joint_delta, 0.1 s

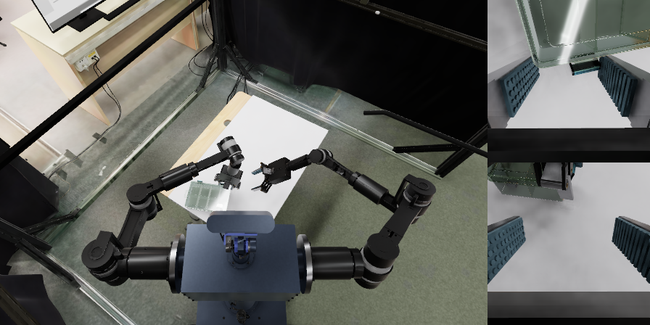R joints -18 47 -83 121 51 -69, 444 -55 96, 2 71 -71, 100 -2 1, 78. L joints 8 98 -51 110 -90 -43, 451 78 40, 15 18 -97, 27 94 21, 57. Camera -182 -7 1366, 50 0 -87, 0 -100 0

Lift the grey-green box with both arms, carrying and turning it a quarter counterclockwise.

R500500500500500500501 L500495495497503494521
